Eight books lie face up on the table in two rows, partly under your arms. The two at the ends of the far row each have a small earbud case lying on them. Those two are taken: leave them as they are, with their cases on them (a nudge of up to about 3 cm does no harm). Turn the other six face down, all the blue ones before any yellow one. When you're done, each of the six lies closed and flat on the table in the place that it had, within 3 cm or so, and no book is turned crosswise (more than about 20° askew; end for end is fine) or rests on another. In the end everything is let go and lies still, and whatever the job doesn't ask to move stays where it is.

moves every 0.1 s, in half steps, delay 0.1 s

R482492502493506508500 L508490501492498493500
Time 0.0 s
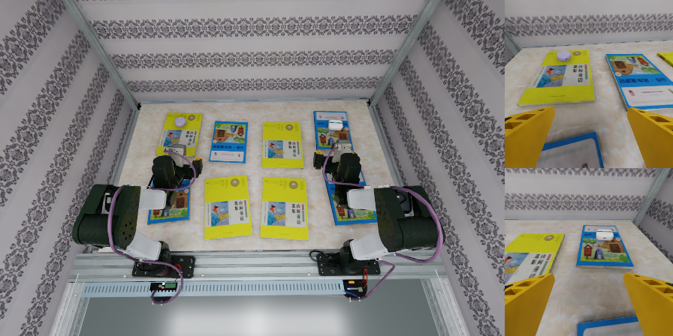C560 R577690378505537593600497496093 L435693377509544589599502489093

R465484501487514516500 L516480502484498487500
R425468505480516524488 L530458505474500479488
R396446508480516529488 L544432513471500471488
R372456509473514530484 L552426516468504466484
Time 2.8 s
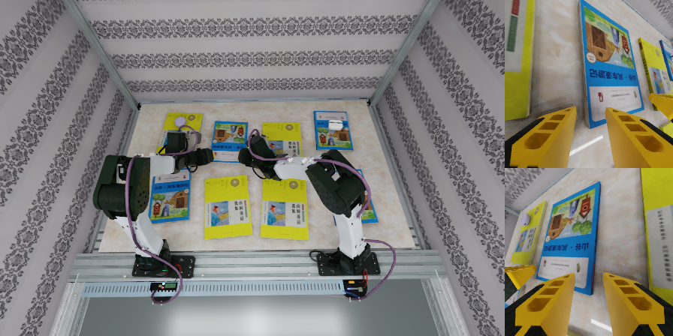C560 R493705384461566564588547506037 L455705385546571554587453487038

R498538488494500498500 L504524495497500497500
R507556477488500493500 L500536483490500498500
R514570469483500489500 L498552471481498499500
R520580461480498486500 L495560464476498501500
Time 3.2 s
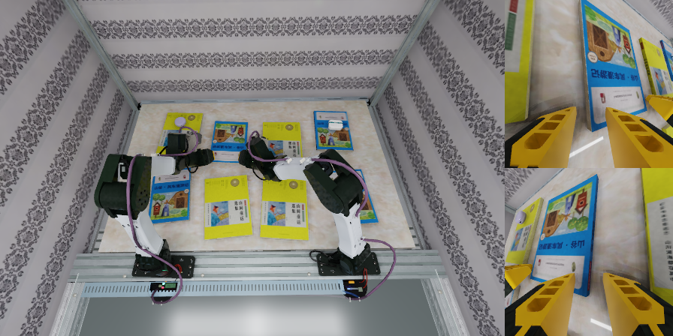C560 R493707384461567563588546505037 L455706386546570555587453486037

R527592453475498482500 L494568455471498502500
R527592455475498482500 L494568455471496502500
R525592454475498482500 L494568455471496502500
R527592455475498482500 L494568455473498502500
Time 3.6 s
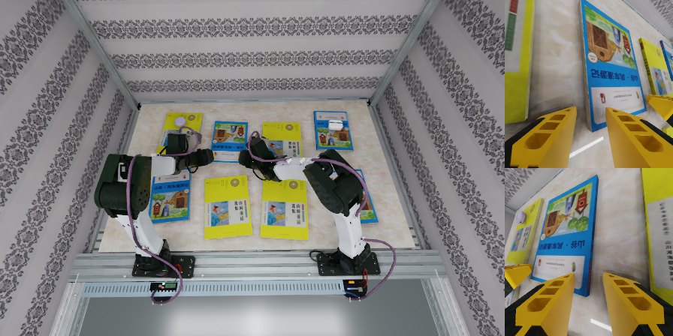C560 R493707384461567563588546505037 L455706386546570555587453486037

R527592455475498482500 L494568457473496502500
R527592455475498482500 L494568457471496502500
R527592455475498482500 L494568457471496502500
R527592455475500482500 L492568456471496502500
R527592455475500482500 L492568456471496502500
R510570463483496489500 L500548463478498500500
R492548471489492496500 L508528473486498499500
R487544473489492496500 L508528473486498499500
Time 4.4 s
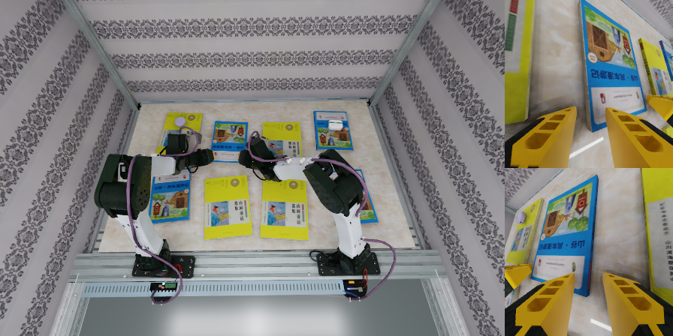C560 R493707384461567563588547506037 L455706386546570555587453486037

R484542476490494494500 L510530474487498499500
R485544477490496494500 L513530473487498499500
R485546477488498493500 L516532472485500500500
R489548478488498491500 L516534470483500500500
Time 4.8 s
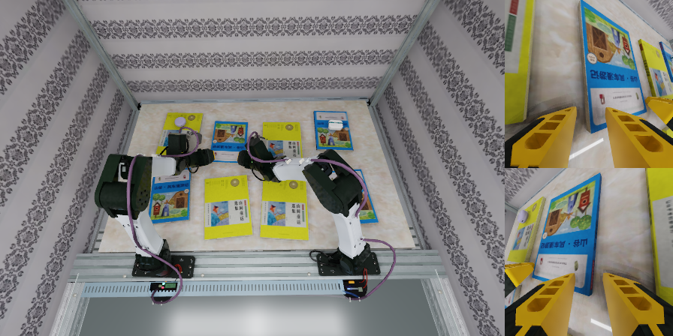C560 R492707383460566563588547507037 L455706386546569556587454486037

R492550477487500490500 L516534470483500500500
R493552476485500490500 L516536470483500500500
R493554476485500490500 L517536468483500500500
R494554476485500490500 L515538467483500500500
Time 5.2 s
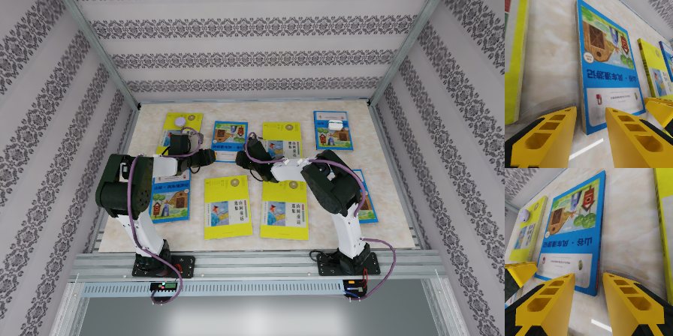C560 R490707383459566563588547507037 L457706386545569556588454486037

R495554474485498490500 L515538467483500500500
R494554476485498490500 L515540467481500499500
R493554476485498490500 L515540467481500499500
R487550473485498490500 L520540465482502497500
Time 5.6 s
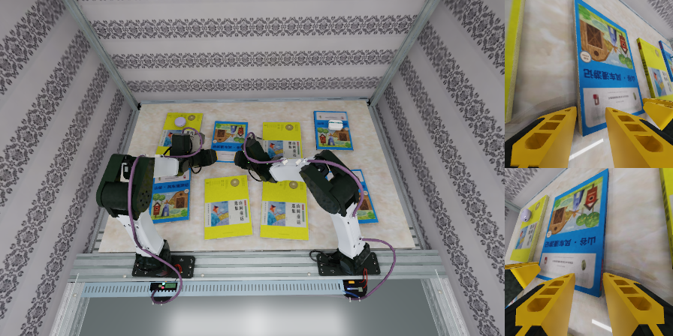C560 R488707383459566563588547507037 L458706386546569556588454486037

R485548473486496492500 L523538464483506495500
R472538472488492497500 L534534464481508493500
R460528471490488503500 L543530461482512491500
R439506474496486511500 L556520462486518486500
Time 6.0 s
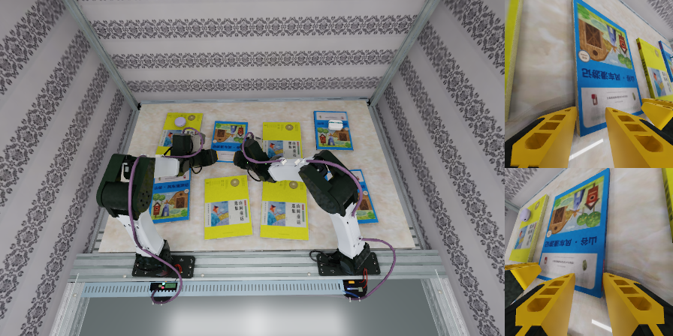C560 R488707383460566563588547507037 L458706386545569556588454486037

R422484475502482518500 L569508463488522480500
R416436473507476531500 L574478460490526472500
R408388472515470545500 L578446456491532462500
R412356474519468555511 L581410459495534453511
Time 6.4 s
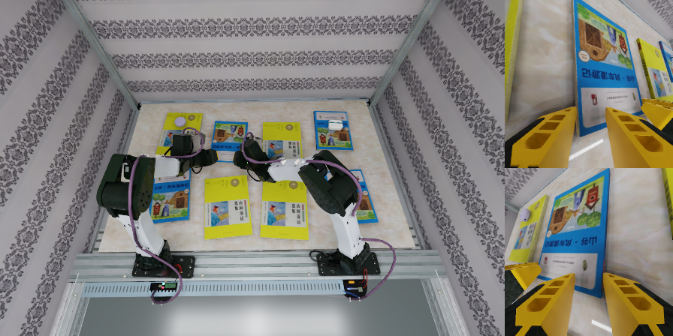C560 R488707383460566564588547507037 L458706386545569556588454487037

R415324477524466563511 L582376462499538444511
R416300479529466568514 L579348469507540440513
R420286484533466569508 L573334478515540441508
R424298485533468563508 L571346483517538451508
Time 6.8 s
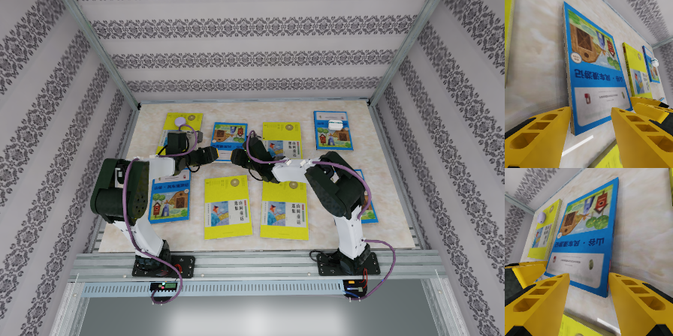C560 R486699381451561563583555511054 L460698384555564554581443486054

R431314483533470558500 L569360484519536458500
R430342481528472550500 L569388482514534465500
R432364477525472544500 L566410479510534470500
R430374476522472541500 L567420477509534471500
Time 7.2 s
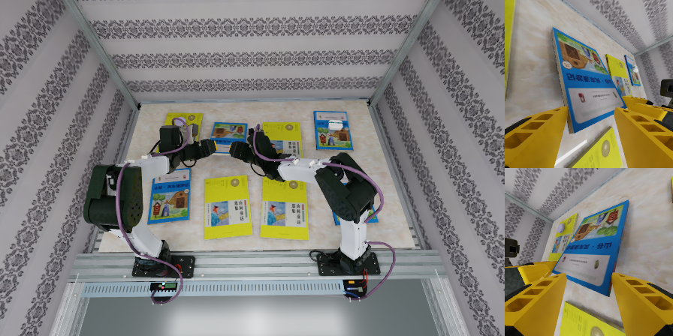C560 R486689382445552565577562516061 L460688385560557556576437482061

R430376475523474539500 L567422477509534471500
R430378475523474539500 L569422478511534472500
R430376475523474539500 L569422478510534474500
R432378477523474539500 L569422478510534474500
R432376477523474539500 L569422478510534474500
R433354478535476537500 L570404476518536471500
R436332481545478537500 L570386476525538469500
R438304473556476537500 L568354471534540468500
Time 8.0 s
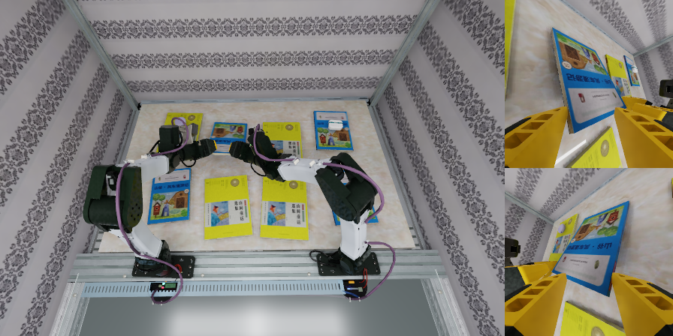C560 R486688382444551566577562517061 L460687385561556556575436482061

R435282463564474538500 L566328470543540468500
R438270456567474537500 L564304469549540468500
R439268448566472535500 L562292469553540469500
R439266448563470536500 L560310463543540472500
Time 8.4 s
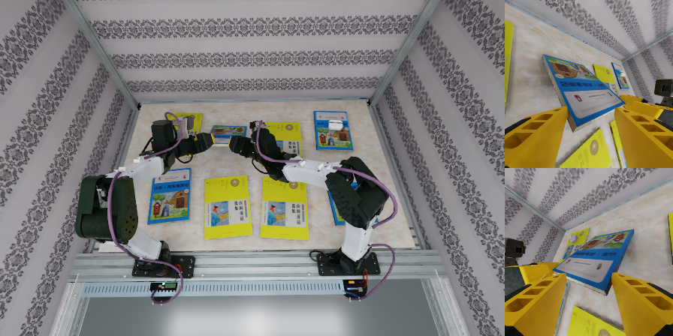C560 R486674383443539572575560527061 L460673385564546561572436473061

R438262450559470536500 L559326459534540473500
R437306447533468530500 L560358453516540476500
R437346443509468527500 L560388446499538480500
R438392450477468521500 L561424449464538482500
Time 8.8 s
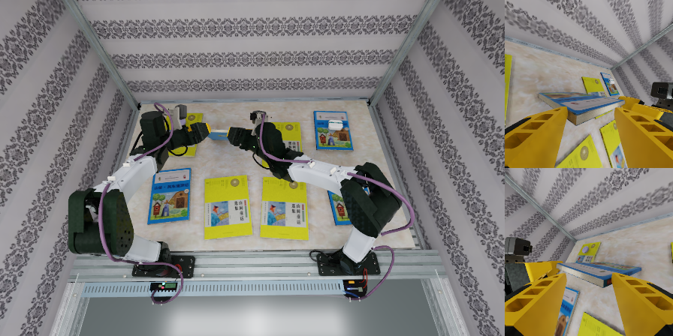C560 R486657383441528576573559536061 L459656385566537565569437466061

R442430457448468518500 L561454449436536483500
R439442463436466520500 L563458456426536481500
R439454469431468522500 L564472457420536479500
R438472484433468523500 L566486464421534477500
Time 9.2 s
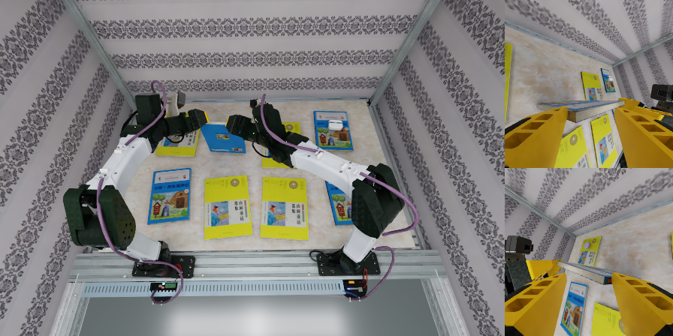C560 R486650384440544566571568519061 L460651388566553553570430484061

R436482494435468522500 L566484475423532476500
R434476510463468524495 L569478495450532474496
R434464521488470525495 L571472511477532471500
R430456537518468526492 L574472531504532469491
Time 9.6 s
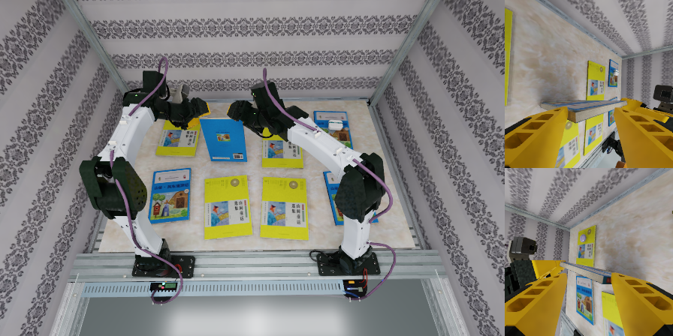C560 R487653392439559554570571502057 L460654395565566537571429502058

R423446558540468529494 L576468558521532469493
R423462570551468529491 L577484576531532471491
R420474576556466527493 L577496587537532472494
R423508570557466525491 L577534582536532474491
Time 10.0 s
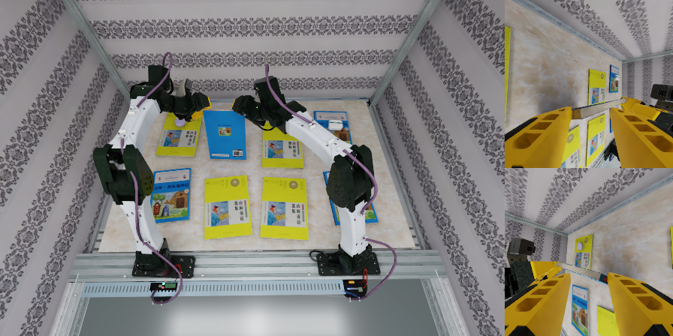C560 R489659406440554559571570507047 L460659409566562541570428496047

R426534563558466521494 L575566577534532475493
R420534550551466523494 L576570569529530477494
R417530540543466521500 L579568557523532479500
R415528529535466520500 L579566540516532481500
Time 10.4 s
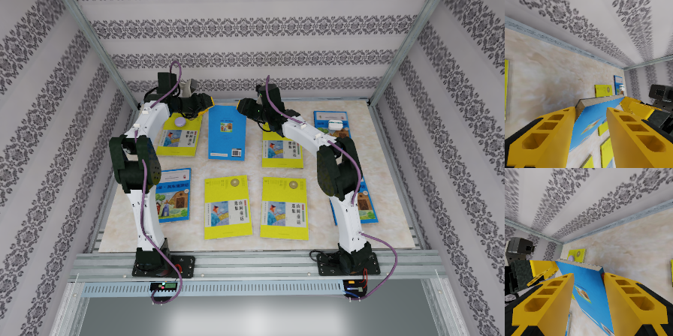C560 R491676421440546566571568517039 L460675424567557548569429489039

R415520520531466521500 L580556532516532481500
R420522507528474511500 L583562514514528491500
R424528496526482504500 L584572499513524501500
R422522486522488489500 L586574485509522514500
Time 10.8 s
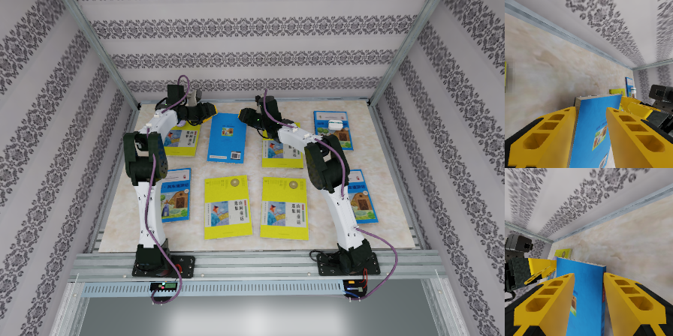C560 R490693425441547566573566519039 L460691429566559547570430489039

R417526480518492477500 L588582474505518526500
R413520476516492476500 L587576470502520527500
R412512474513490479500 L589566471503520520500
R412506472510488485500 L590556469500522515500
